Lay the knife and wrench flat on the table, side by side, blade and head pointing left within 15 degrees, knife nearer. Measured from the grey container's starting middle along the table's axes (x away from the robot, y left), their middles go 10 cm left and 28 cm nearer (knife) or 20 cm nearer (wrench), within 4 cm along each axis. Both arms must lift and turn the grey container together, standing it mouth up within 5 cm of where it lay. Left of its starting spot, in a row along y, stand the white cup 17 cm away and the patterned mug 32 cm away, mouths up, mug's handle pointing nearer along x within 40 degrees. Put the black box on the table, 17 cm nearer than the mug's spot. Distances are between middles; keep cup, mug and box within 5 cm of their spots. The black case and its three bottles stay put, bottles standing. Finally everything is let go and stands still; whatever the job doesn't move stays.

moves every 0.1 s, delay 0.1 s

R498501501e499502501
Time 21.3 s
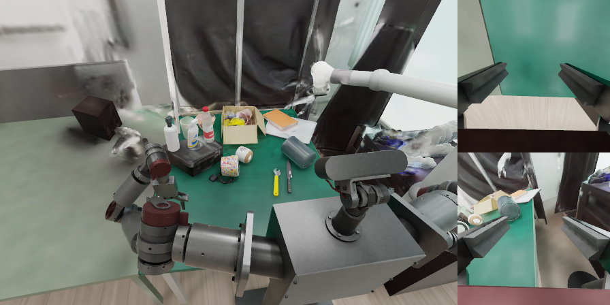C544 R663718414487536592596529502083e695666274 L434720381500600498600500510082e398673352

R492506501499499501500e498507502
R483510503498497502500e497514505 L502500501
R476513506497495503500e495522508
R468517509497494502500e491530512
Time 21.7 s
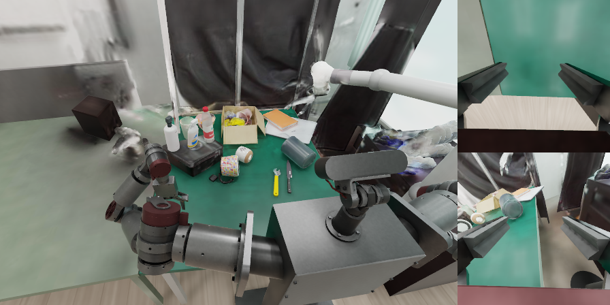C544 R658720416483537591595530505083e693670276 L434720381500600498600500510082e398673352

R462519512497494504500e487536516
R459520514496493502500e484539520
R456522515495493503500e480542525
R455522518494493502500e477543530
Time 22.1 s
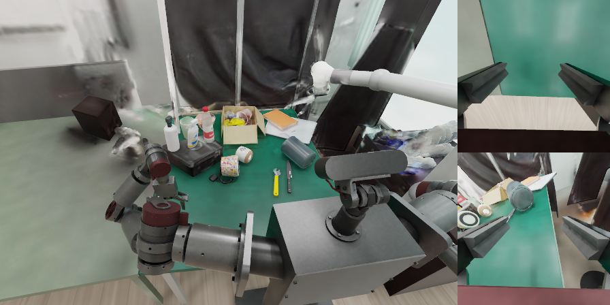C544 R642729421473541587593535512083e688685284 L434720381500600498600500510082e398673352

R454521520493494503500e473543535
R456518522493494501500e470540540
R458516522492496501500e469536544
R460513524492497500500e466532548
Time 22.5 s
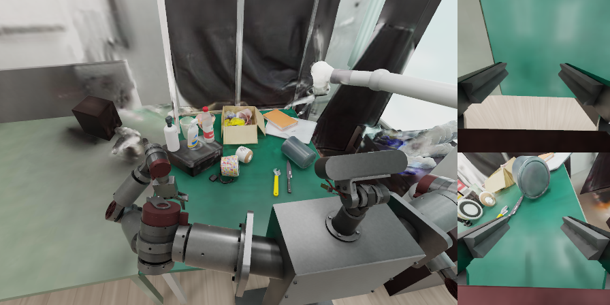C544 R624738429465550579591538517083e677702299 L434720381500600498600500510082e398673352

R465508524492498499500e465526549
R468502524492499499500e464521552
R472499521491501499500e464515551
R475494520491502499500e464509550
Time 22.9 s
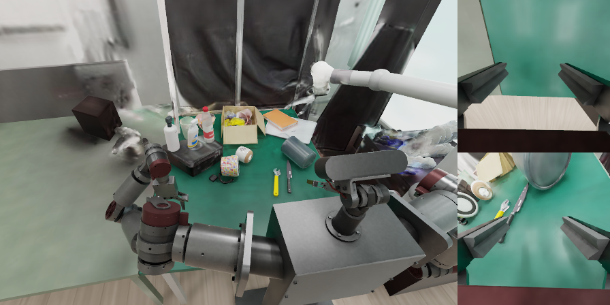C544 R611742438464561571591538514083e664712319 L434720381500600498600500510082e398673352

R480490518492503498500e466504547
R483487515493504499500e468499544
R486485512493504499500e471496538
R489486508493504499500e474493534
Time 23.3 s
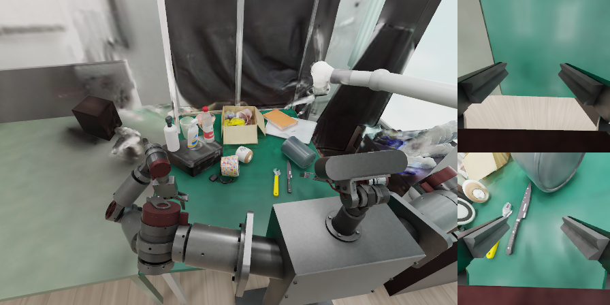C544 R604739445469570564593537505083e651713338 L434720381500600498600500510082e398673352

R491485506495504500500e478493528
R493488504496503500500e483493521
R495492501497502500500e488494515
R497495500498502500500e493496509
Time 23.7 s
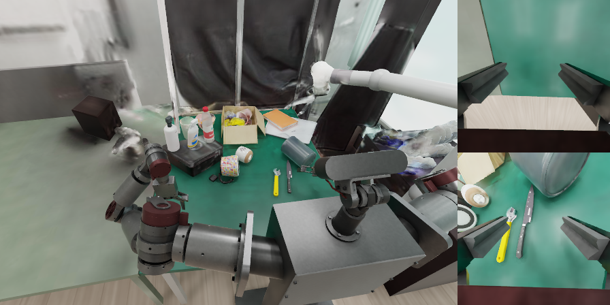C544 R601734448472574561593536498083e642711349 L434720381500600498600500510082e398673352

Re497498504
hold
R501503498
R501503498
